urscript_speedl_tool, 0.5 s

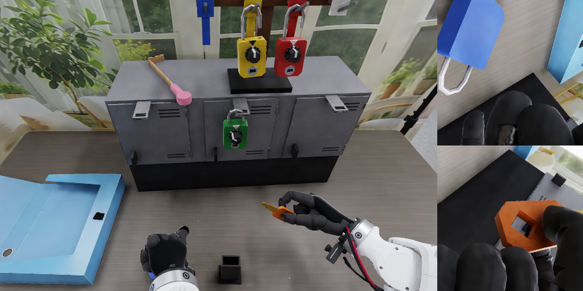R 151 527 330, -99 8 -9, 8 -17 -98, 4, tips -24 -146 194, -15 -148 186, -16 -120 109, -5 -119 103, 9 -115 89. L -102 592 242, -7 99 8, -38 -10 92, 68, tips -60 134 178, -42 212 181, -9 140 101, 4 137 77, 16 137 66. Camera 697, 0 69 73, 100 0 0

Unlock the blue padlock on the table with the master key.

speedl(in_tool([0.000, 0.000, 0.000, 0.00, 0.00, 0.00]), a=5) # right
rq_move(255) # right
set_thumb([0.000, 0.000, 0.000]) # right
set_index([0.000, 0.000, 0.000]) # right
set_middle([0.000, 0.000, 0.000]) # right
set_ring([0.000, 0.000, 0.000]) # right
set_little([0.000, 0.000, 0.000]) # right
speedl(in_tool([0.023, -0.019, 0.021, 0.13, -0.03, -0.13]), a=5) # left
rq_move(57) # left
set_thumb([0.000, 0.000, 0.000]) # left
set_index([0.000, 0.000, 0.000]) # left
set_middle([0.000, 0.000, 0.000]) # left
set_ring([0.000, 0.000, 0.000]) # left
set_little([0.000, 0.000, 0.000]) # left
